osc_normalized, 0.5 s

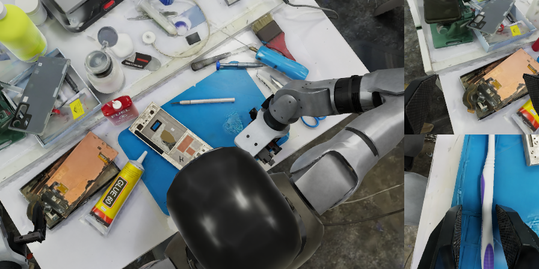R 114 -120 15, -10 56 -82, 98 17 -1, 29. L 233 285 174, 76 -29 -59, -34 -94 2, 82. Camera 36 41 1007, 15 -10 -98, -55 -83 0

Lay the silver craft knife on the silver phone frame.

[0.008, -0.001, 0.203, 0.000, 0.000, 0.000, 0.26, 0.000, 0.000, 0.000, 0.000, 0.000, 0.000, -1.00]
